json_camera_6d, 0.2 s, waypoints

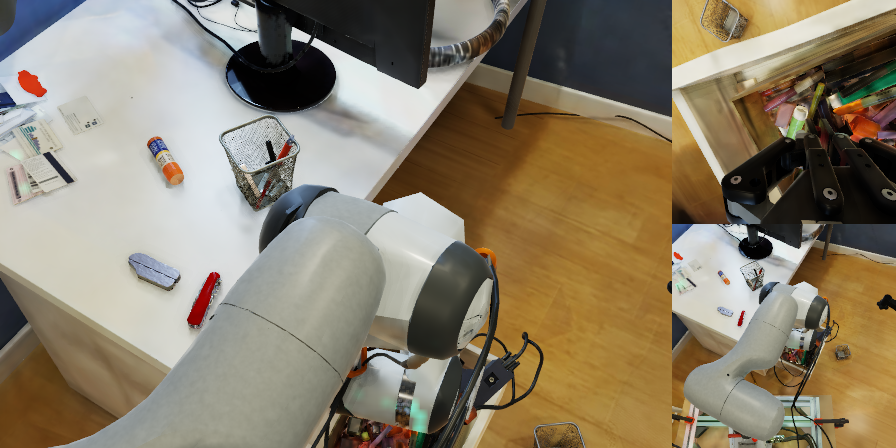R 164 300 1275, 12 53 84, -76 59 -27, 10. Camera 900, 0 -62 -78
{"arm": {"position": [0.164, 0.300, 1.275], "rotation": [0.638, 0.606, -0.476, -0.761, 0.592, -0.265], "gripper": 0.010}}

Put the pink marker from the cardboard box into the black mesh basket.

{"arm": {"position": [0.169, 0.255, 1.209], "rotation": [0.644, 0.599, -0.477, -0.755, 0.600, -0.266], "gripper": 0.000}}
